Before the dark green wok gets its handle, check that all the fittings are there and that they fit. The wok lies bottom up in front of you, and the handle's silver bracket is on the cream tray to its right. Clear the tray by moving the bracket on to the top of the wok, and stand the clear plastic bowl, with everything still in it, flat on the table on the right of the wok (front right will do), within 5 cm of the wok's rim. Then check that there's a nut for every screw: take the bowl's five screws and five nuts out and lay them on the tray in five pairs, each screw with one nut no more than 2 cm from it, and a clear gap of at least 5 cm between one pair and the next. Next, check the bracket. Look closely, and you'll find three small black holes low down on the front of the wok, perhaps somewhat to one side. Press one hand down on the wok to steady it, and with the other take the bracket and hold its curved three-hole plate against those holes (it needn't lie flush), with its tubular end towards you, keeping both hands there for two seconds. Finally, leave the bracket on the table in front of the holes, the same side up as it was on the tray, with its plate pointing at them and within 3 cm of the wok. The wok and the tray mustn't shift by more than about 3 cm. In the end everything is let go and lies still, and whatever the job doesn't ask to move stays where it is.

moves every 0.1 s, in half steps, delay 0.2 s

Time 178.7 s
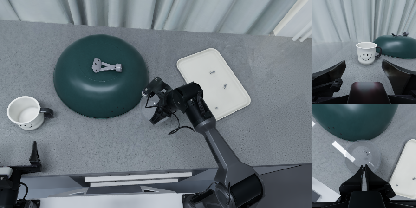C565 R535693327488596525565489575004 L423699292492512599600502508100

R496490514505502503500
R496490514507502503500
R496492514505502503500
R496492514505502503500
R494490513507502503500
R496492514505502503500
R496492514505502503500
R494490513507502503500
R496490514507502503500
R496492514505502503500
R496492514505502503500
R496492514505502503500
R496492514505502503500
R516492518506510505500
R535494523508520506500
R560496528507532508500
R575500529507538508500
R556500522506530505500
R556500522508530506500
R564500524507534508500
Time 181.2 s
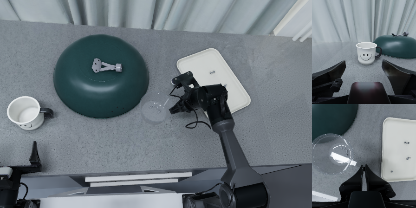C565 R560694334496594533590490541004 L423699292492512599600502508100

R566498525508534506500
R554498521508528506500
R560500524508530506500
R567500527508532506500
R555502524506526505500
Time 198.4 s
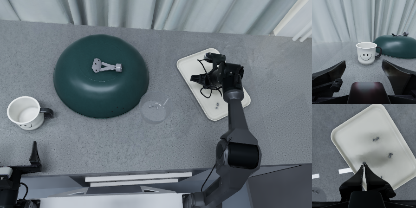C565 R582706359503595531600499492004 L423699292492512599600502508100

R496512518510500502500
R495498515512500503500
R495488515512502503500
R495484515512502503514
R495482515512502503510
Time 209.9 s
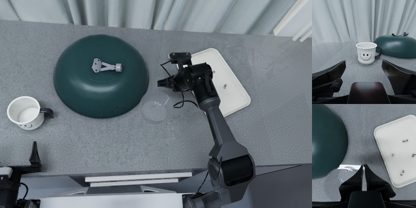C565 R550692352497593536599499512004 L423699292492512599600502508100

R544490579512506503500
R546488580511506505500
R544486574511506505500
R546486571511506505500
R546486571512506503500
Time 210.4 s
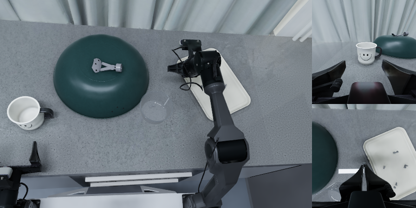C565 R559693368498592540600499507004 L423699292492512599600502508100

R544484565512506503500
R539500558507506503500
R535512552505504504500
R521532534500502504500
R511544519496500503500
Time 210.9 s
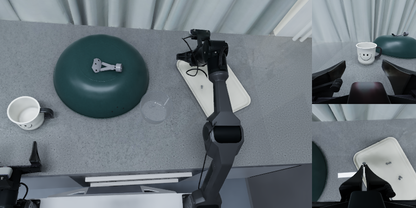C565 R568697381500591542600499502004 L423699292492512599600502508100

R502534510
R500522509503500504500
R500510509507500503500
R500502509509500504500
R500492509509500504500
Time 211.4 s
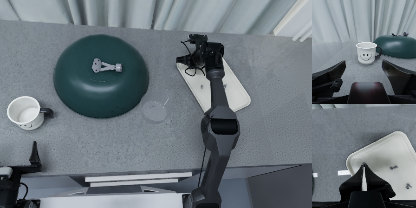C565 R570710383500593536600499502004 L423699292492512599600502508100

R499480506509500504500
R499474506509500504514
R500474504509500504510
R500474504509500504500
R499474506509500504500
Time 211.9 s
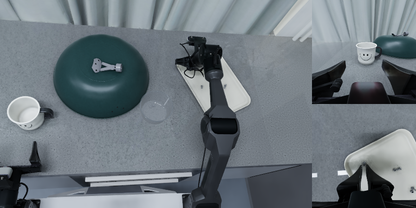C565 R570711383500593536600499502015 L423699292492512599600502508100

R500474504509500504500
R500474504509500504500
R501442503512500503500
R500410500514500504500
R482390478515504505500
R467384453513508506500
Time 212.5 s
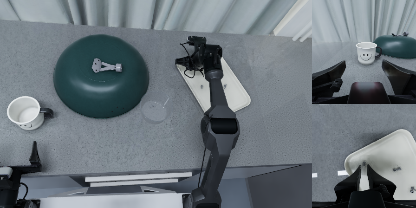C565 R570709383500593537600499502015 L423699292492512599600502508100

R450410437509512509500
R441442428503512508500
R443466429499512506500
R446476432499512506500
R447476430499514506500
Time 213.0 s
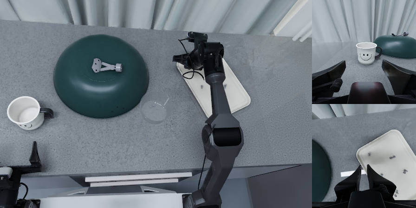C565 R561696372500592538600502495015 L423699292492512599600502508100

R449478431499514506500
R449478431501514507500
R449480431499514506500
R449482431499514506500
R449486429501514507500
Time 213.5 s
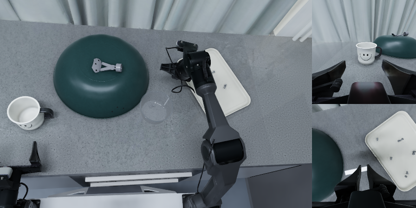C565 R549694358501594535599504485015 L423699292492512599600502508100

R450490428501514507500
R453490431502514505500
R452504437500512504500
R451520439496512505500
R460526450494512504500
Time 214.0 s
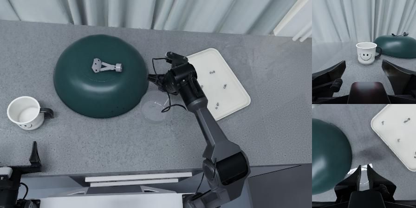C565 R537692344501594534597508476015 L423699292492512599600502508100

R477542474496508503500
R492552494
R499554506
R500548509
R501534507
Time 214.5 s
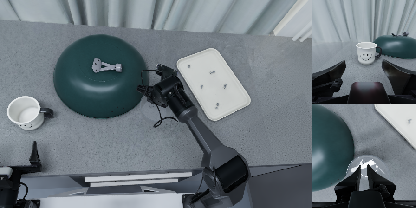C565 R532701337501595531595509471015 L423699292492512599600502508100

R501532507
R504530506
R504530506
R504528506
R505526504
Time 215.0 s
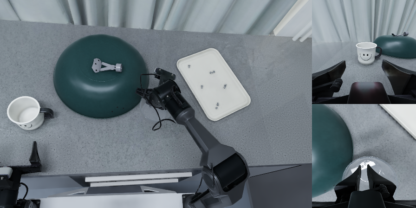C565 R531706338500595532595509471015 L423699292492512599600502508100

R505524504
R506524505
R506520505
R507516503
R507510503
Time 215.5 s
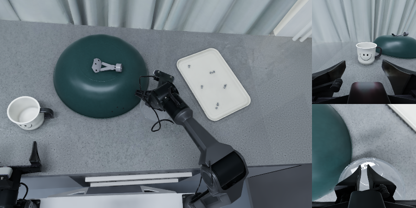C565 R531710338500595532595509472015 L423699292492512599600502508100

R508508502
R508508502
R507508503
R507508503
R507506503
R507506503
R507506503
R507506503
R508506502
R506506501
R506504501
R504502502
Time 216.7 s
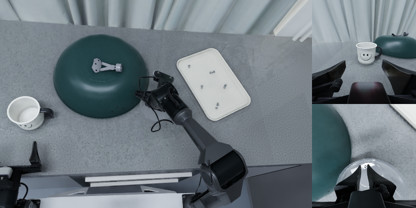C565 R531711338500595532596509472015 L423699292492512599600502508100

R504502502
R504502502
R504502502
R504502502
R504502502
R504502502
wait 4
R503504499
R502506501
R502510501499500497500
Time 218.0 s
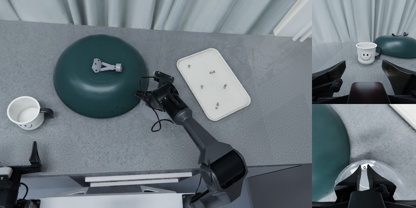C565 R532711339501595532595509471015 L423699292492512599600502508100

R500512500
R500514500496500498500
R498514499
R498512499496498498500
R498512499496498498500
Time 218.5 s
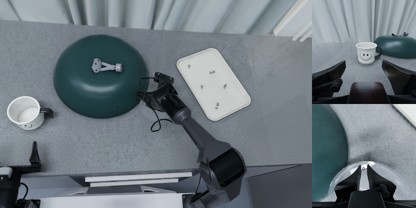C565 R532714339502595531596507471015 L423699292492512599600502508100

R498516499495498497500
R498520499495500497500
R500500500500500500500
R500500500
hold
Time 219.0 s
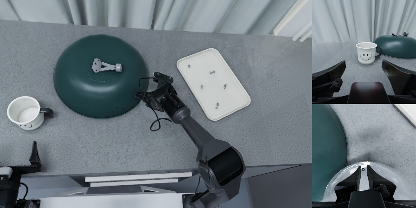C565 R532714339503595531596506472015 L423699292492512599600502508100

hold
R498502499500500500495
R498502499500500500495
R500502500500500500495
R498502499500500500495
R498502499498500499495
R499504497
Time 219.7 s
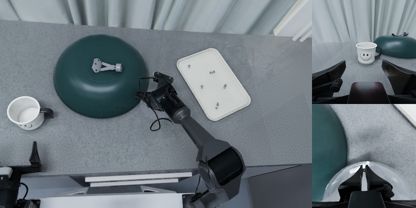C565 R532714339503595531596506472001 L423699292492512599600502508100

hold
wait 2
R499482497503500504500
R500462496508500506500
R498440486510500507500
R498420477510500507500
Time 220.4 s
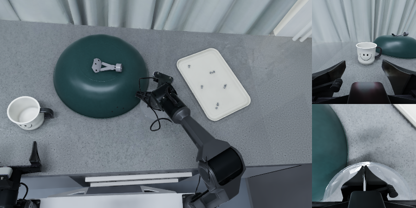C565 R532713339502595532596507472000 L423699292492512599600502508100

R495408460505500503500
R490402451
R489412453
R492428461
R496454476
